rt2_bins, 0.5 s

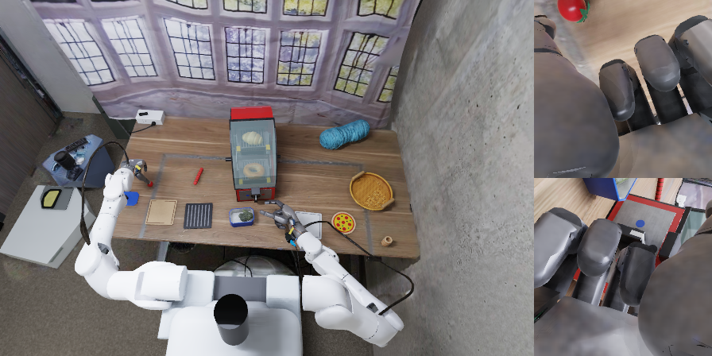R 415 -42 123, 14 97 -17, -78 22 59, 71, tips -53 -125 238, -52 -212 238, -15 -137 142, 7 -135 145, 23 -142 130. L 579 530 77, -1 0 -100, 89 45 0, 59, tips -42 131 233, -43 204 234, -12 139 145, 10 140 147, 28 145 133. Camera -161 -49 1350, 52 0 -86, 4 -100 2

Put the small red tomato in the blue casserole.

0 140 157 122 128 128 128 67 128 128 128 128 128 128 128 128 128 128 128 128 128 128 128 125 127 101 128 128 128 99 128 128 128 128 128 128 128 128 128 128 128 128 128 128 128
